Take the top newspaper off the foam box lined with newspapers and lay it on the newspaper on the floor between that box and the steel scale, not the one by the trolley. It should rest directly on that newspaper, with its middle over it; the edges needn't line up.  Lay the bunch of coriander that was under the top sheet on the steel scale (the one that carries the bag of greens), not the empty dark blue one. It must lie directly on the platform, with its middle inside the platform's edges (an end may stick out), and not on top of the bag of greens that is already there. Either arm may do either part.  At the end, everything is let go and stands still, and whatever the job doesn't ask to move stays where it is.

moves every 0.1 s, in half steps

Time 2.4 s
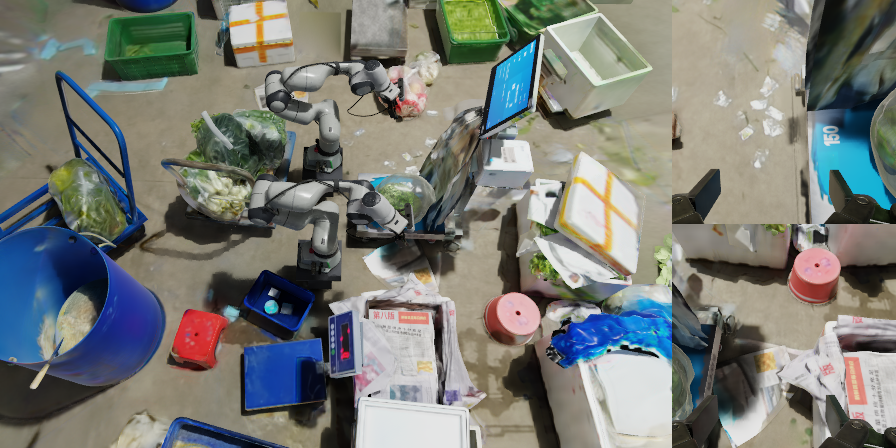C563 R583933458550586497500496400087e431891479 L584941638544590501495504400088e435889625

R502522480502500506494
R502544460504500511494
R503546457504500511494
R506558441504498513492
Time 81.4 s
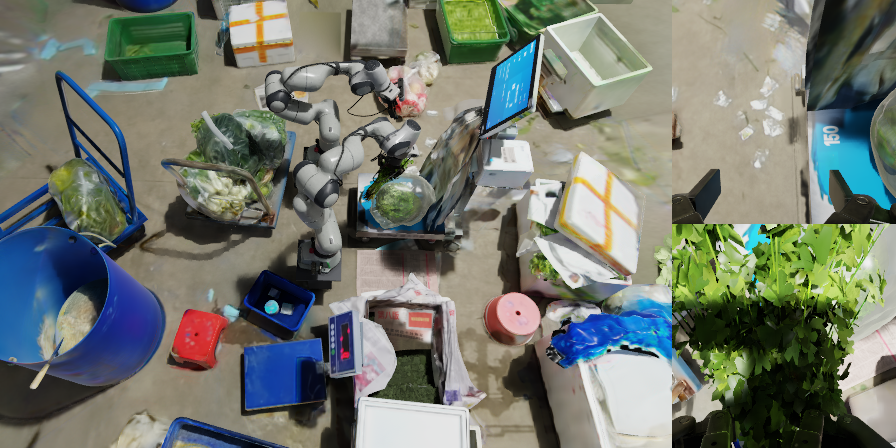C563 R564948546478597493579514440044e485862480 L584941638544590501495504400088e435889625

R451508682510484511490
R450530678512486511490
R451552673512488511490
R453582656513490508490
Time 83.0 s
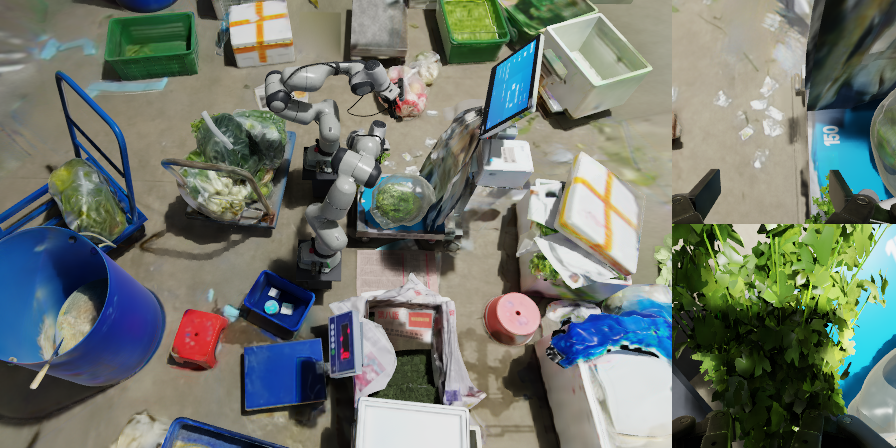C563 R548999597490599490583503444044e526878510 L584941638544590501495504400088e435889625

R559656525478518490490
R550658526475516493490
R540660525472512497490
R526650523469508502490
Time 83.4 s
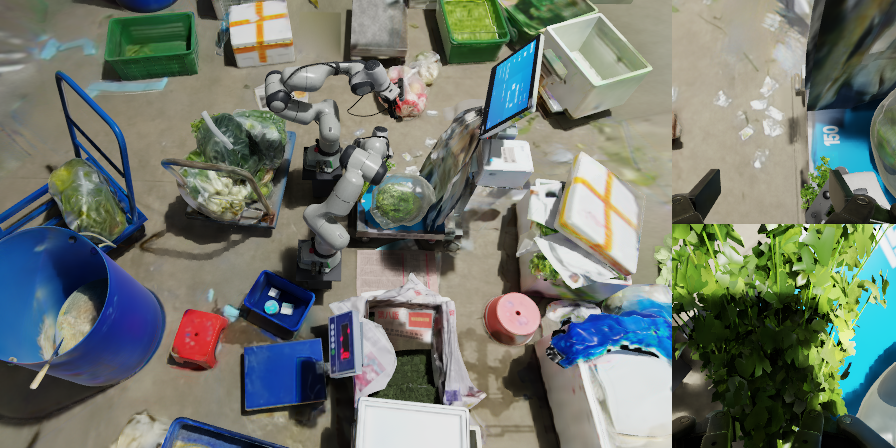C563 R557999597494597478578491438044e534893523 L584941638544590501495504400088e435889625

R517638522470506503490
R511610522475504506490
R506586519478502505490
R500554515487502504490
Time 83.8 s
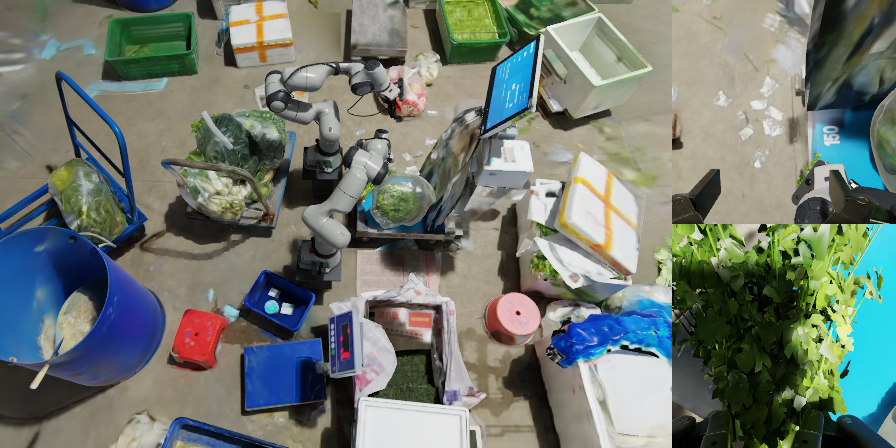C563 R559999599493594466576483438044e538909533 L584941638544590501495504400088e435889625

R497530509492500502490
R494516508
R494508506
R491508505
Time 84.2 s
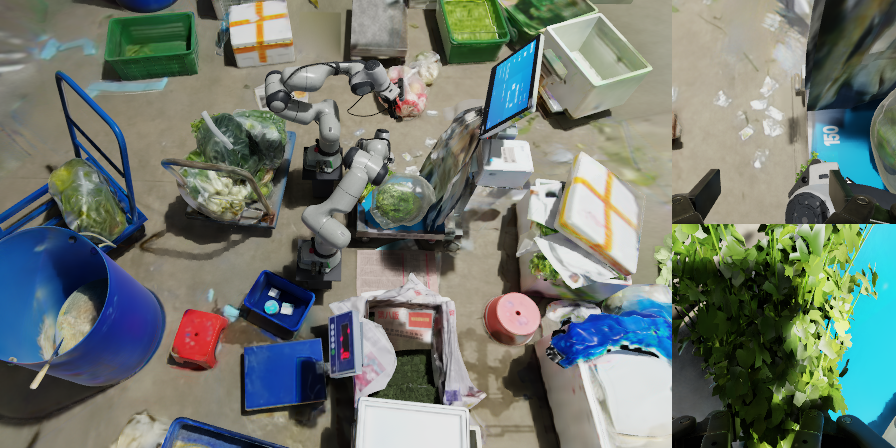C563 R560999600493593465576482438044e538912535 L584941638544590501495504400088e435889625

R488510502
R487510498
R489510497
R491508499
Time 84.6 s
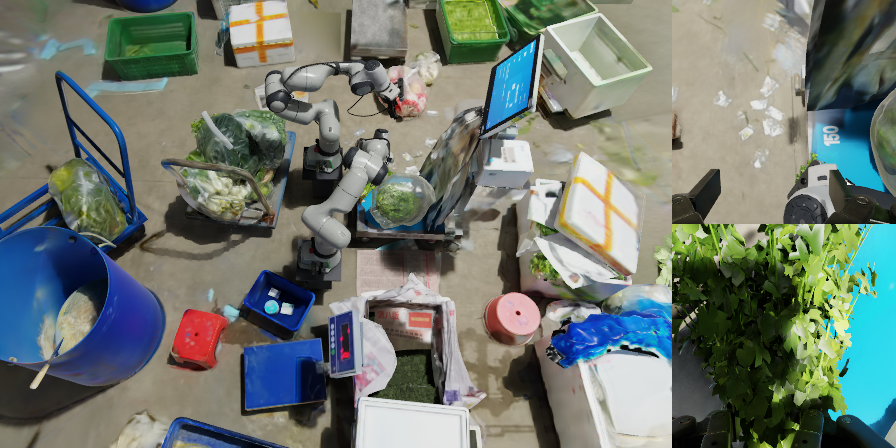C563 R559999600493593464576482438044e538913536 L584941638544590501495504400088e435889625

R495506497
R497502499
hold
hold
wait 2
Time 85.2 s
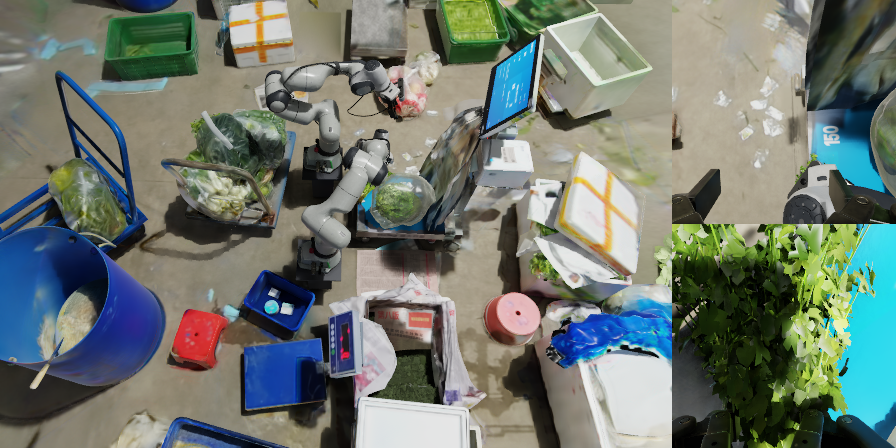C563 R559999600492593464577482438044e538914536 L584941638544590501495504400088e435889625

R497498499501500502526
R497498499501500502526
R497498499501500502526
R498498501501500502522
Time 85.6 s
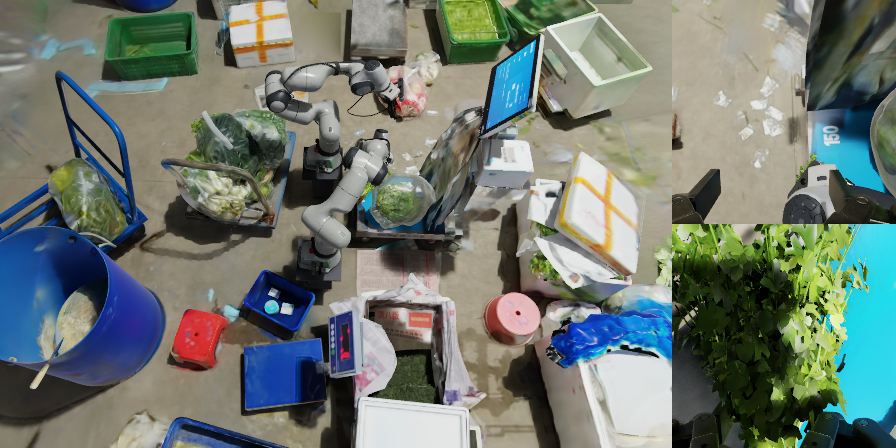C563 R559999600492593463577482438065e538914536 L584941638544590501495504400088e435889625

R498498501501500502509
hold
hold
R496500499
R496500499
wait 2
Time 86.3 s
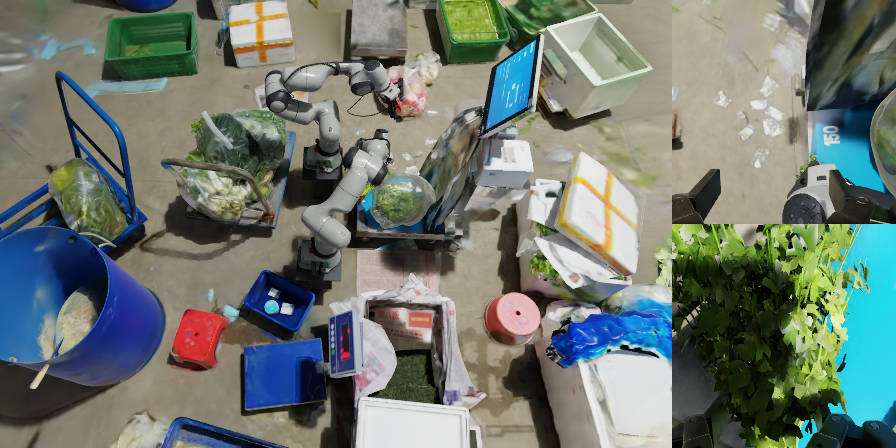C563 R559999600492593463577482438070e538913536 L584941638544590501495504400088e435889625

hold
R500478506
R502456514
R499420515508500498500
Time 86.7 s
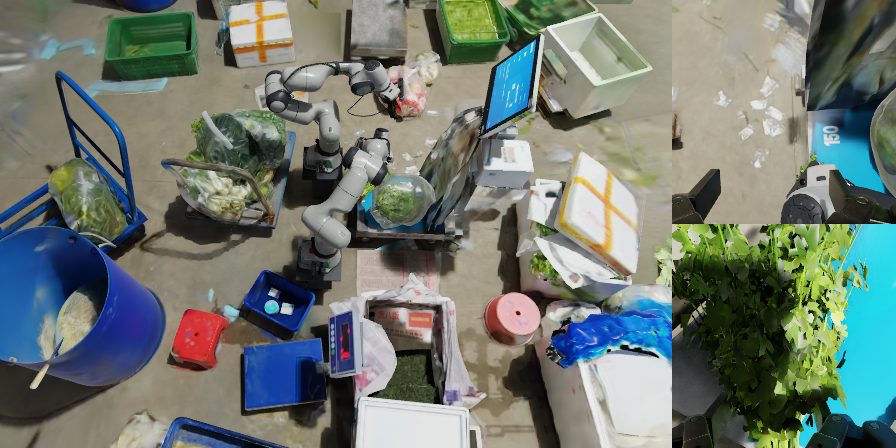C563 R559999601491593464577483438070e537911535 L584941638544590501495504400088e435889625

R496390514513502496500
R487376492524504490500
R476372464531504486500
R470390447533504485500
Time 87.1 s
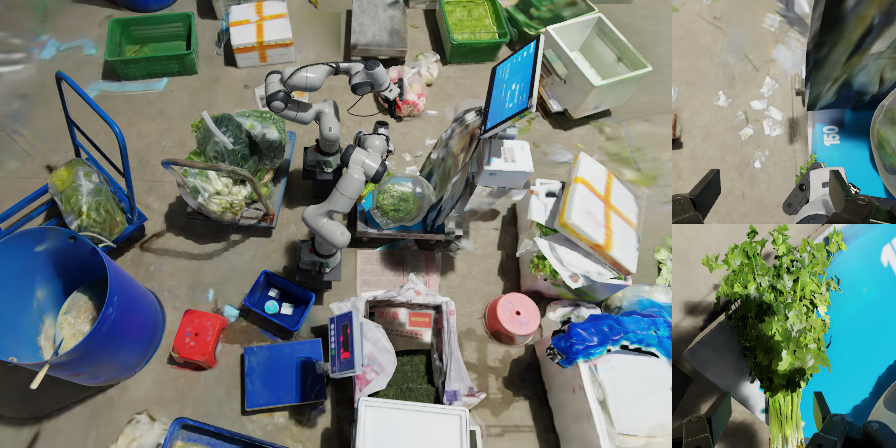C563 R558999605494596473576487437070e535901530 L584941638544590501495504400088e435889625

R466406433529506486500
R471440442520508489500
R481470460512508492500
R489492480507508496500
